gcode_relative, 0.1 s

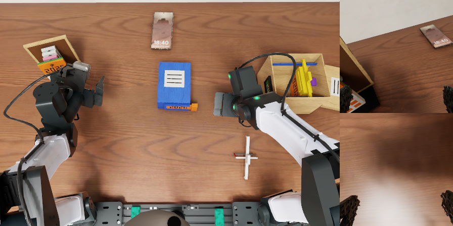R 322 -179 66, 39 -1 -92, -7 -100 -2, 93. L 378 260 155, 91 -19 -36, -25 -96 -15, 92. Camera 3 20 883, 34 0 -94, 0 -100 0

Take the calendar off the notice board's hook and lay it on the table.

T1 G91 G1 X0.0 Y0.0 Z0.0 A0.0 B0.0 C0.0 S92.6
T2 G91 G1 X-3.6 Y10.0 Z-3.5 A-1.0 B-1.0 C3.6 S92.9
